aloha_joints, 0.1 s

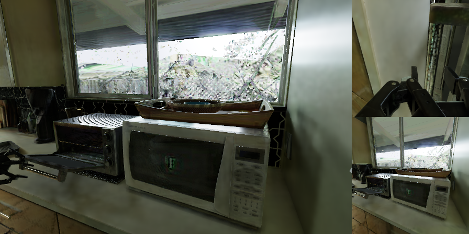R joints -3 -81 98 -167 58 151 126, 312 262 95, 81 -14 -57, 58 4 81, 43. Camera 39 -599 447, 86 48 -19, 49 -87 0
[-0.060, -1.408, 1.704, -2.911, 1.021, 2.638, 2.203, 0.49]

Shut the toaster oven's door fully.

[-0.136, -1.395, 1.498, -2.873, 0.925, 2.577, 2.026, 0.49]
